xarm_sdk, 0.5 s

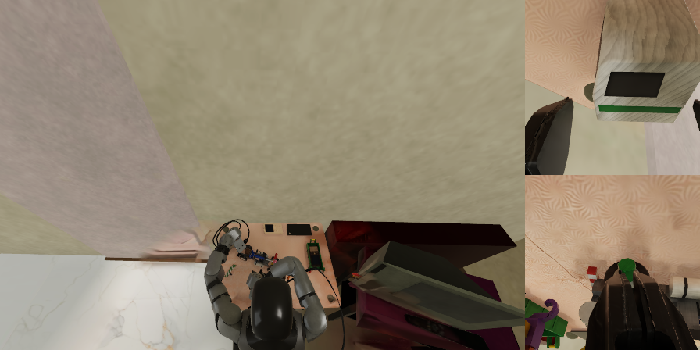R 197 13 62, 27 -30 -92, 44 88 -16, 4. L 395 215 71, 28 26 -92, -72 69 -2, 72. Camera -55 50 1145, 64 0 -77, 2 -100 2
right.set_servo_cartesian([196.6, 13.4, 62.0, -169.9, 21.6, 157.5])
right.set_gripper_position(38)
left.set_servo_cartesian([395.3, 214.9, 70.9, -178.6, 22.6, -133.2])
left.set_gripper_position(768)

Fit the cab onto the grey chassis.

right.set_servo_cartesian([196.4, 13.3, 61.9, -169.9, 21.6, 157.5])
right.set_gripper_position(27)
left.set_servo_cartesian([397.2, 221.8, 53.3, -179.5, 22.5, -133.7])
left.set_gripper_position(771)
